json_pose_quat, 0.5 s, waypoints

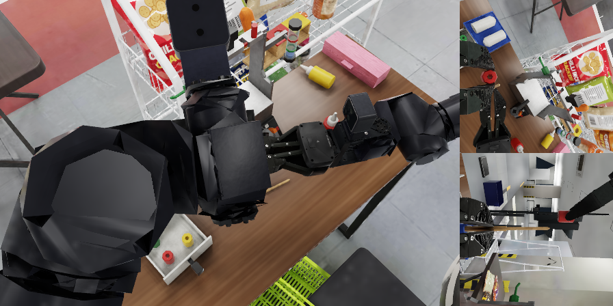R 414 106 196, 50 86 8, 86 -50 4, 7. L 409 151 328, 49 -30 -82, -52 -85 0, 21. Camera 178 310 774, 38 -31 -87, -65 -76 -1
{"right": {"position": [0.414, 0.106, 0.196], "rotation": [0.354, -0.579, -0.351, -0.645], "gripper": 0.007}, "left": {"position": [0.409, 0.151, 0.328], "rotation": [0.081, 0.917, -0.260, 0.290], "gripper": 0.021}}

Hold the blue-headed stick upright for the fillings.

{"right": {"position": [0.427, 0.127, 0.200], "rotation": [0.380, -0.552, -0.308, -0.676], "gripper": 0.000}, "left": {"position": [0.409, 0.151, 0.329], "gripper": 0.000}}
